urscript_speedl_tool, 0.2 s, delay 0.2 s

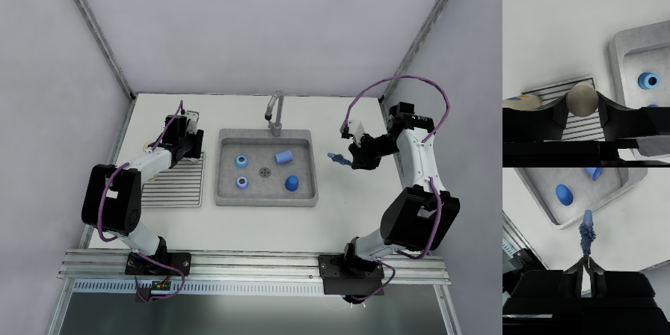R 335 748 449, -48 84 25, 48 1 88, 11. L -214 843 573, 12 69 72, 98 3 -19, 52. Camera 931, 1 86 50, 100 -1 0

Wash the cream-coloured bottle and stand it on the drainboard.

speedl(in_tool([0.000, 0.000, 0.000, 0.00, 0.00, 0.00]), a=5) # right
rq_move(255) # right
speedl(in_tool([0.002, -0.003, 0.000, 0.01, -0.01, 0.00]), a=5) # left
rq_move(49) # left
